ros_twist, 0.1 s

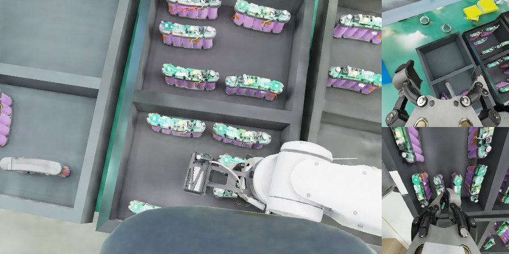R 259 -51 149, 2 30 -95, 100 -8 0, 1. L 453 442 367, 73 -33 -60, -39 -92 3, 121. Camera 190 24 1049, 17 3 -98, 15 -99 0

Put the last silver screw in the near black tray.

right_twist: {linear: {x: -0.008, y: -0.311, z: -0.002}, angular: {x: 0.04, y: 0.00, z: 0.11}}
right_gripper: {position: 0.000}
left_twist: {linear: {x: 0.000, y: 0.000, z: 0.000}, angular: {x: 0.00, y: 0.00, z: 0.00}}
left_gripper: {position: 0.121}
